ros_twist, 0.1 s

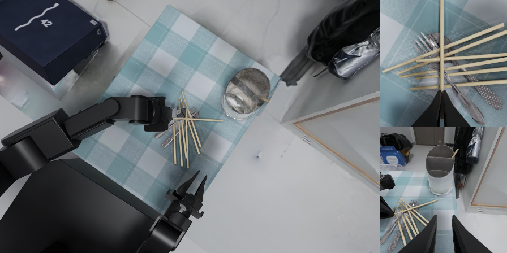R 444 -239 185, 95 -3 -32, -2 -100 2, 20. L 544 -69 36, 22 -39 -89, -87 -50 0, 3. Camera 486 -180 936, 8 5 -100, 53 -85 0

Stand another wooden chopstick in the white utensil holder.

right_twist: {linear: {x: 0.000, y: 0.000, z: 0.000}, angular: {x: 0.00, y: 0.00, z: 0.00}}
right_gripper: {position: 0.020}
left_twist: {linear: {x: -0.011, y: 0.012, z: 0.100}, angular: {x: 0.08, y: -0.06, z: -0.08}}
left_gripper: {position: 0.000}
